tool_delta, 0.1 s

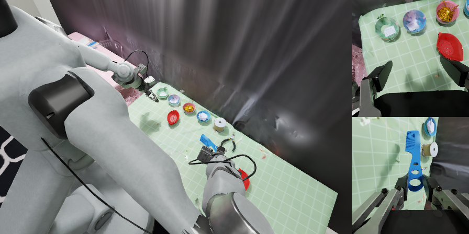R 194 842 463, 21 72 66, 42 -67 61, 29. L -134 875 835, 34 90 27, 65 -2 -76, 85. Camera 1009, 0 78 62, 100 0 0

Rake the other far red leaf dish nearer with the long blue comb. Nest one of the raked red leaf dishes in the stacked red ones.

R499481501499506518471 L485471484494507513501
